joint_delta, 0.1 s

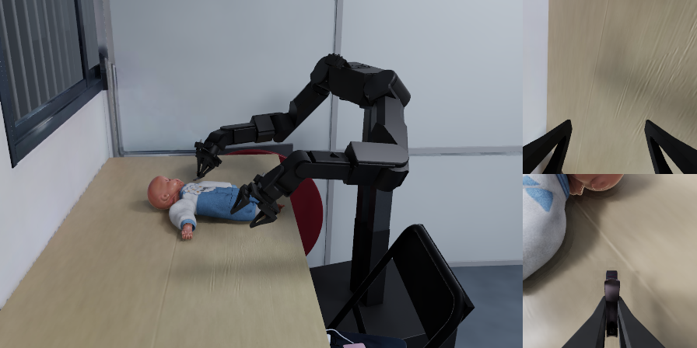R joints -26 37 20 -69 -40 34 43, 532 -302 52, 57 42 -71, 59 -81 0, 11. L joints 49 -52 -39 73 -17 -54 0, 572 391 166, 65 -25 -71, -74 -1 -67, 74. Camera 991 1685 794, -32 -88 -34, -94 34 0

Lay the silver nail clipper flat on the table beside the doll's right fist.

R503501496492499494499493 L500500500500500500500501
